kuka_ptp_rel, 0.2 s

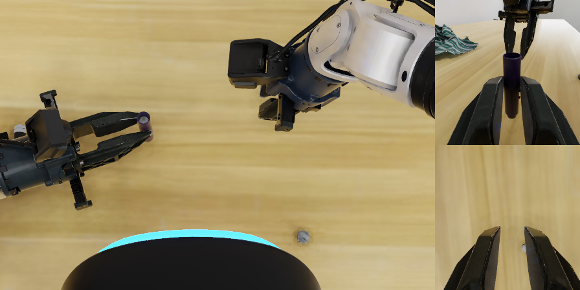R joints -77 -47 97 6 57 32 35, 290 -55 52, 1 37 -93, 100 -7 -1, 19. L joints -9 35 -35 34 -43 -35 -63, 257 69 70, 33 -95 1, -95 -33 1, 13. Camera 0 1 842, 30 -1 -95, 1 -100 1

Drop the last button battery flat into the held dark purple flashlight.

R: PTP_REL {A1 1.39, A2 -0.46, A3 0.76, A4 2.67, A5 -1.78, A6 -3.06, A7 1.68}
R: GRIP(19.9)
L: GRIP(0.0)
